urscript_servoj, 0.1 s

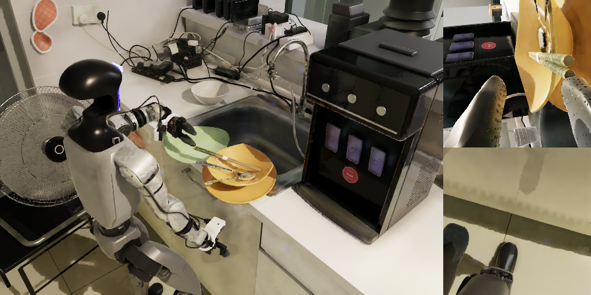R joints -17 -9 -6 79 -6 -4 4, 249 -186 -275, 56 -2 -83, 7 -99 7, 77. L joints -51 16 -4 48 44 -88 -37, 298 -36 108, -4 -98 -21, 1 21 -98, 37. Camera -443 -793 784, 63 54 -56, 65 -76 0
servoj([-0.3014, -0.1490, -0.1058, 1.3783, -0.1034, -0.0646, 0.0667]) # right
rq_move(2) # right
servoj([-0.8935, 0.2756, -0.0683, 0.8372, 0.7629, -1.5419, -0.6471]) # left
rq_move(134) # left

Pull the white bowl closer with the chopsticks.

servoj([-1.0429, 0.2491, -0.1472, 0.9492, 1.6834, -1.5656, 0.3043]) # left
rq_move(136) # left
